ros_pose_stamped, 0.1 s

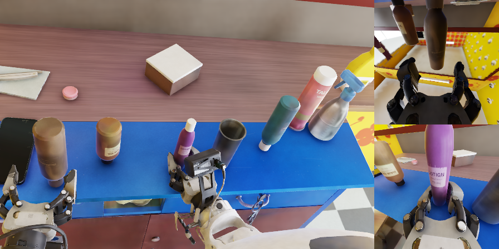R 457 14 915, 94 34 0, 34 -94 0, 33. L 362 277 1002, 99 -15 2, 15 99 1, 87. Camera -1 198 1588, 61 -25 -75, -15 -97 19
right_pose: {position: {x: 0.4572, y: 0.0137, z: 0.9146}, orientation: {x: -0.697, y: -0.121, z: -0.696, w: 0.124}}
right_gripper: {position: 0.0327}
left_pose: {position: {x: 0.3623, y: 0.2773, z: 1.0024}, orientation: {x: 0.054, y: 0.696, z: -0.050, w: 0.714}}
left_gripper: {position: 0.0872}

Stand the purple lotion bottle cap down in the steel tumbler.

right_pose: {position: {x: 0.4562, y: 0.0137, z: 0.9214}, orientation: {x: -0.696, y: -0.118, z: -0.696, w: 0.132}}
right_gripper: {position: 0.0156}
left_pose: {position: {x: 0.3624, y: 0.2772, z: 1.0024}, orientation: {x: 0.053, y: 0.697, z: -0.051, w: 0.714}}
left_gripper: {position: 0.0879}
